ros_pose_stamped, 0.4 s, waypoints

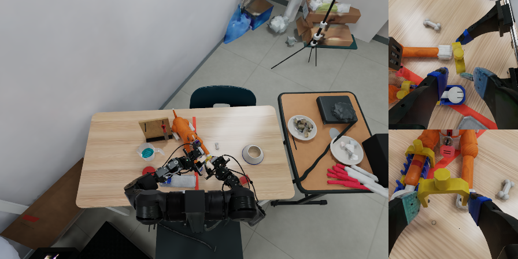R 301 -76 66, 73 52 -44, 61 -79 7, 51. L 287 -40 128, 38 -66 -65, -86 -52 3, 27. Camera -122 -6 1276, 46 1 -89, -2 -100 -1
right_pose: {position: {x: 0.3014, y: -0.0762, z: 0.0662}, orientation: {x: -0.797, y: -0.294, z: -0.508, w: 0.141}}
right_gripper: {position: 0.0506}
left_pose: {position: {x: 0.2874, y: -0.0401, z: 0.1285}, orientation: {x: 0.793, y: -0.442, z: 0.359, w: 0.217}}
left_gripper: {position: 0.0275}

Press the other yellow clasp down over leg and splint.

right_pose: {position: {x: 0.3014, y: -0.0762, z: 0.0662}, orientation: {x: -0.797, y: -0.294, z: -0.509, w: 0.141}}
right_gripper: {position: 0.0098}
left_pose: {position: {x: 0.2927, y: -0.0523, z: 0.1136}, orientation: {x: 0.790, y: -0.444, z: 0.358, w: 0.225}}
left_gripper: {position: 0.0278}
